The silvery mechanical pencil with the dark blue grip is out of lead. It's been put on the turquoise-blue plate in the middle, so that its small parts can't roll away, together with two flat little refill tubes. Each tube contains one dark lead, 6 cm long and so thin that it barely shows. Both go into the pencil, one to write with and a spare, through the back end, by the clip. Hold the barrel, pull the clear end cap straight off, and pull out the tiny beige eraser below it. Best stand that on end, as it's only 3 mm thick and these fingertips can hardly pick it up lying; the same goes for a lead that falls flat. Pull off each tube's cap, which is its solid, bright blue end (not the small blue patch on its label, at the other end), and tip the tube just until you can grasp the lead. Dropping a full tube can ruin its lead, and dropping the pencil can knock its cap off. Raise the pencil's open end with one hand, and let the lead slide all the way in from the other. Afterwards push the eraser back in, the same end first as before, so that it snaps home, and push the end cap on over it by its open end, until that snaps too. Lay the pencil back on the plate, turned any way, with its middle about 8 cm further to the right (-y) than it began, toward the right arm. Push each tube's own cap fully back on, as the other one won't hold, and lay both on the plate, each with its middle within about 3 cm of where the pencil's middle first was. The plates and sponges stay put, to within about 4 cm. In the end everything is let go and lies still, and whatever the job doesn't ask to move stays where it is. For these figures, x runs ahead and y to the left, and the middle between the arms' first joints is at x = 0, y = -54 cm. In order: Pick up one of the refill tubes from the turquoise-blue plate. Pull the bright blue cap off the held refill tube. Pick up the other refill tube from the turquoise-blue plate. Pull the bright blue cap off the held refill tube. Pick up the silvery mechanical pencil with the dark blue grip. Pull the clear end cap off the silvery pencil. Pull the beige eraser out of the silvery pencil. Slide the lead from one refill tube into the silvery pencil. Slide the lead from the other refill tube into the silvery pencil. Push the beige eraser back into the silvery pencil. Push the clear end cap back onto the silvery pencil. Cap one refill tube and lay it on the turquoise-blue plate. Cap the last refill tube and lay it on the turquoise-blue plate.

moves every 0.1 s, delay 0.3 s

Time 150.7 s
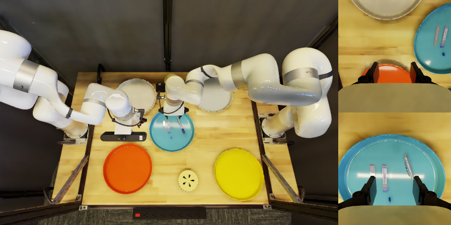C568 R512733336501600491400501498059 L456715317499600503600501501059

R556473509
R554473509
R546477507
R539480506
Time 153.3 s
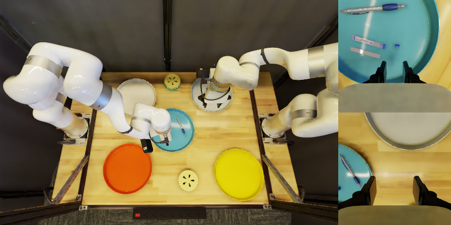C568 R553715343501600491400500499059 L496744310504600501526500403027

L505506502500500500490
L507501502500500500491
L505501502500500500493
L504501501500500500495
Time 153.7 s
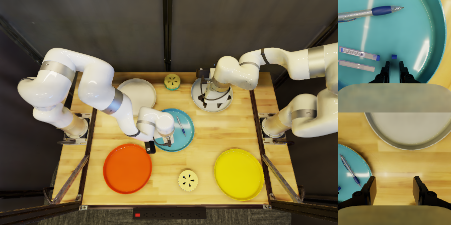C568 R553715343501600491400500499059 L499750310503600501525500403013

L502501501500500500495
hold
hold
L498499500
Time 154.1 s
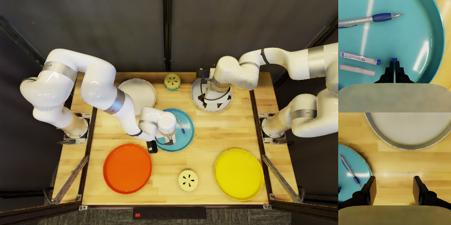C568 R553715343501600491400500499059 L500751310503600501525500403000

L495497499
L488494497500500500520
L483491495500500500520
L486492496500500500516
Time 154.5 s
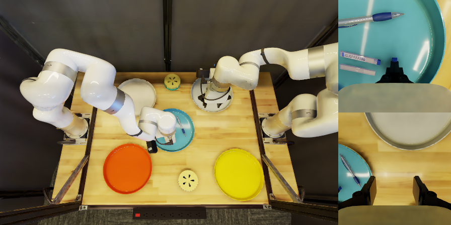C568 R553715343501600491400500499059 L499750310503600501525500403000

L491494498500500500505
L495498499
L498499499
hold
